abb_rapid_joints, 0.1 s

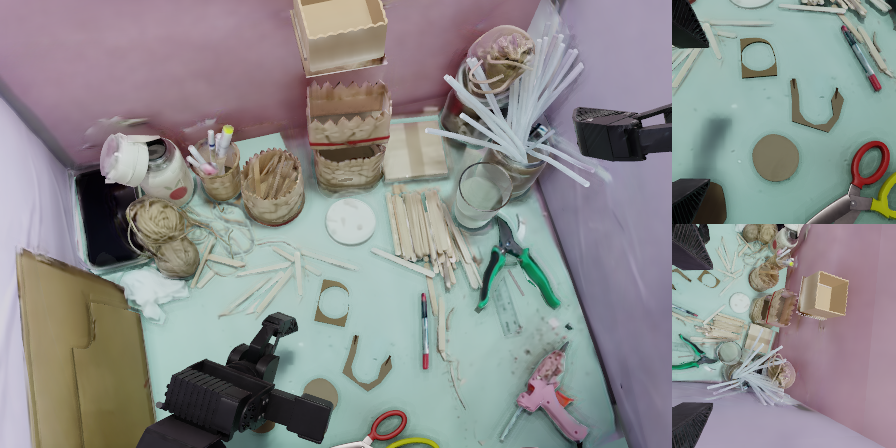R joints -25 -171 -3 -104 -170 63 5, 370 -227 625, 54 9 -83, 15 -99 -1, 108. L joints 15 2 0 -124 -70 -30 -89, 318 104 75, 23 -34 -91, -79 48 -38, 108. Camera 162 64 1104, 32 -8 -95, -24 -97 0
T_ROB_R: MoveAbsJ [-25.0,-171.3,-3.4,-104.2,-169.8,63.2,5.1], vmax, fine, tool0;
T_ROB_R: g_MoveTo 108.0;
T_ROB_L: MoveAbsJ [14.8,2.5,0.0,-124.2,-69.6,-29.7,-89.2], vmax, fine, tool0;
T_ROB_L: g_MoveTo 108.0;

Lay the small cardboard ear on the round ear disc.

T_ROB_L: MoveAbsJ [16.6,2.2,-0.5,-124.8,-76.6,-35.1,-96.5], vmax, fine, tool0;
